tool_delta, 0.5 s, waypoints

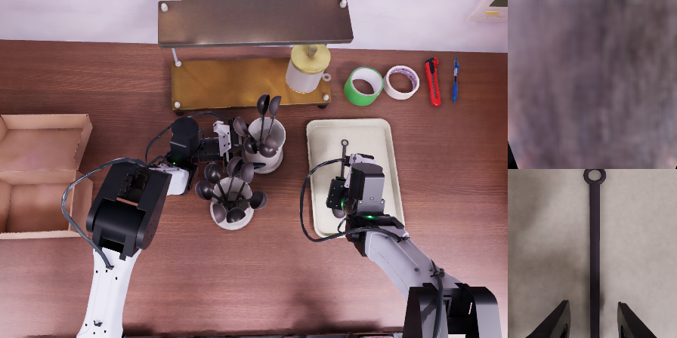R 263 830 218, 9 81 58, 99 0 -16, 32. L 55 815 301, 99 6 9, 9 0 -100, 84. Camera 864, 5 96 29, 100 -5 0

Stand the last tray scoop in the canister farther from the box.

R485501515500497499499 L500503502500500500486
